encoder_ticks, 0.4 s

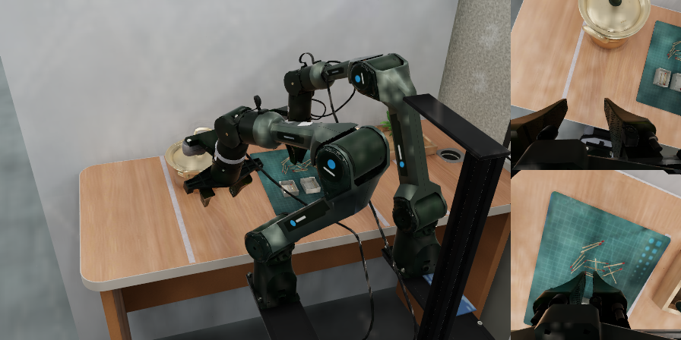R joints 18 116 -83 -2 61 1, 378 -29 36, 3 1 -100, 31 -95 0, 10. L joints 26 51 -29 -6 52 13, 168 219 112, 37 10 -92, 27 -96 0, 60. Camera -690 379 734, 81 -23 -54, -27 -96 0
2249,3371,1105,2029,2738,2060,10,2339,2623,1716,1982,2641,2198,60

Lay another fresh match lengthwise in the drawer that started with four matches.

2234,3395,1080,2028,2736,2029,11,2339,2623,1716,1982,2641,2198,60
